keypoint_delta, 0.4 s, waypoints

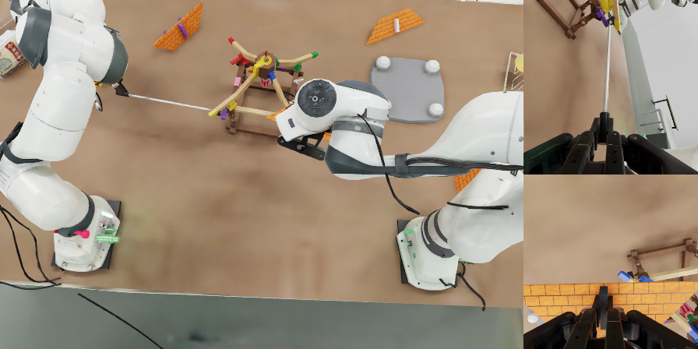R 159 926 491, 14 93 33, -92 0 38, 11. L -422 1046 670, 59 36 -72, -9 -86 -50, 13. Camera 1205, 2 94 35, 100 -2 0

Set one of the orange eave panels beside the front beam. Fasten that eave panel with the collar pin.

R395519535478501512497501498 L501501499500510506498488492
